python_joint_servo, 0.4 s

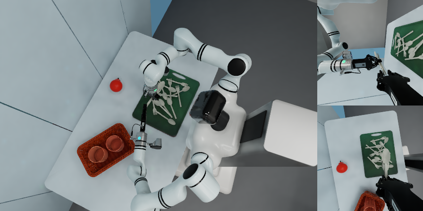R joints 77 92 -117 -84 -104 -106 -8, 308 -74 261, 0 0 -100, -98 20 0, 9. L joints -27 -87 155 69 -20 50 68, 323 -8 257, 31 -95 -7, 2 8 -100, 29. Camera 138 242 1312, 11 -26 -96, -92 -39 0
right.servo_j([1.341, 1.610, -2.035, -1.474, -1.821, -1.856, -0.145])
right.gripper.move(0.009)
left.servo_j([-0.477, -1.522, 2.700, 1.207, -0.342, 0.875, 1.190])
left.gripper.move(0.029)

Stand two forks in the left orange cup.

right.servo_j([1.342, 1.609, -2.037, -1.474, -1.819, -1.854, -0.146])
right.gripper.move(0.000)
left.servo_j([-0.478, -1.527, 2.697, 1.222, -0.345, 0.859, 1.195])
left.gripper.move(0.000)
